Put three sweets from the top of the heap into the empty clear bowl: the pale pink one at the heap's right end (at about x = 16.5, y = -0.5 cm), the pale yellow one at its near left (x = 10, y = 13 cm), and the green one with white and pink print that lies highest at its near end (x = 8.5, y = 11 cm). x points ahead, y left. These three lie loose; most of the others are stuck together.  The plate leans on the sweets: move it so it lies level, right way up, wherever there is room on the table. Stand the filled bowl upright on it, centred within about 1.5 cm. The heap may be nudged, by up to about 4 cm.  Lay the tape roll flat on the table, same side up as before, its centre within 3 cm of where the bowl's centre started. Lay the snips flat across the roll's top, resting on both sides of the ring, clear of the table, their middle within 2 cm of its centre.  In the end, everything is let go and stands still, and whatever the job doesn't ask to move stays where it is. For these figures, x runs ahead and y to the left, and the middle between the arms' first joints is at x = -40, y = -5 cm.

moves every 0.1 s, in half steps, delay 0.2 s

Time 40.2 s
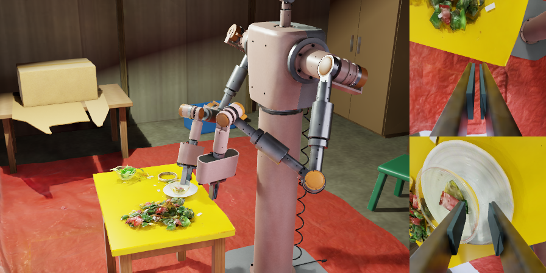C520 R479724698480591464546541579025e522682798 L507695612489598517584500555004e582662575

hold
hold
R506470513
R510438525
R493446536505482508500
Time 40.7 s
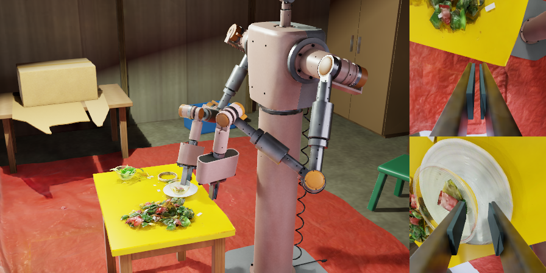C520 R480724699481592465546540579025e520682799 L507695612489598517584500555004e582662575

R473466545512466515500
R459488549517456517500
R452500548519448518500
R447506551518448520500
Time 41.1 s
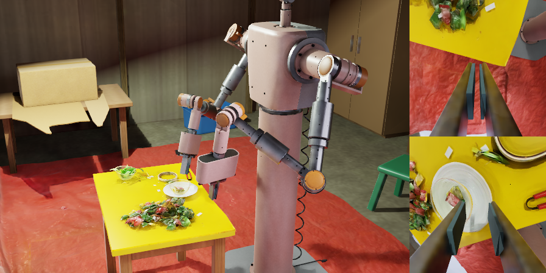C520 R477715707480592467528538588025e513680803 L507695612489598517584500555004e582662575

R446510553520448520500e451478546
R446510555520448520500e454476545
R446508553520448520500
R444510554520448520500
